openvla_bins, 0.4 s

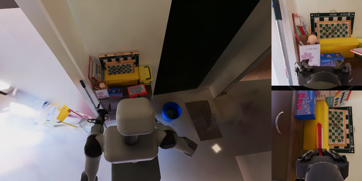R 24 50 1460, -34 -74 58, -5 -60 -80, 12. L -286 116 1383, 4 -72 69, 100 4 -2, 89. Camera 1449, -1 -48 -88

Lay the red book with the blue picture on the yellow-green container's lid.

156 91 115 117 134 133 0 128 128 128 128 128 128 255
